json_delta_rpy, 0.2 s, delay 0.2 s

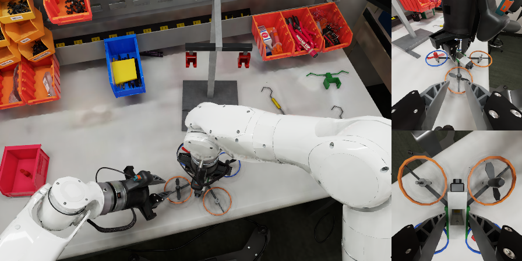R 399 -7 40, 1 1 -100, 49 87 1, 39. L 366 112 84, 19 -70 -69, -96 -27 1, 28. Camera 85 87 916, 46 -10 -88, -22 -98 0

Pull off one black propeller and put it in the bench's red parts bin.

{"right": {"grip": 0.00}, "left": {"position": {"x": -1.1, "y": -1.4, "z": -0.1}, "rotation": {"roll": -0.2, "pitch": 0.0, "yaw": 0.1}}}
